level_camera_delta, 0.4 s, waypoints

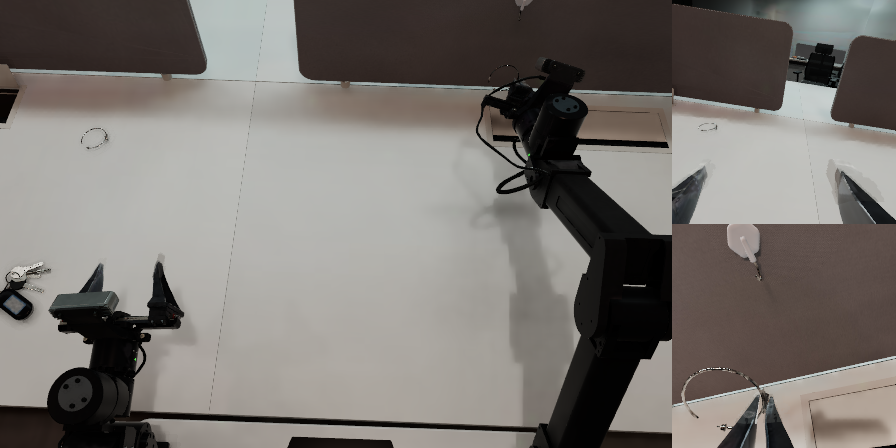R 334 704 623, -1 25 97, 95 31 -6, 4. L -287 677 255, -2 -3 100, 99 -14 2, 86. Camera 875, 1 90 44, 100 -1 0

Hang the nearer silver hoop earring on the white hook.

R519485565520512541496 L500500500
